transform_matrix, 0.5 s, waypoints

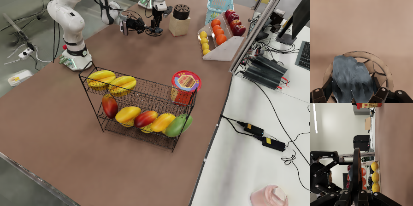R 266 -57 139, 100 7 1, 1 -1 -100, 10. L 334 -48 151, 0 -2 -100, 5 -100 2, 75. Camera 855 -1143 871, -23 54 -81, 88 47 6
right matrix: 0.065 0.006 0.998 0.266 -0.998 -0.007 0.065 -0.057 0.007 -1.000 0.005 0.139; gripper: 0.010
left matrix: 0.999 0.050 0.000 0.334 0.050 -0.999 -0.018 -0.048 -0.001 0.018 -1.000 0.151; gripper: 0.075

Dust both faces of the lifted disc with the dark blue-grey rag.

right matrix: 0.065 0.004 0.998 0.266 -0.998 -0.003 0.065 -0.057 0.004 -1.000 0.004 0.140; gripper: 0.000
left matrix: 0.998 0.066 0.002 0.343 0.067 -0.998 -0.003 -0.109 0.002 0.003 -1.000 0.140; gripper: 0.035
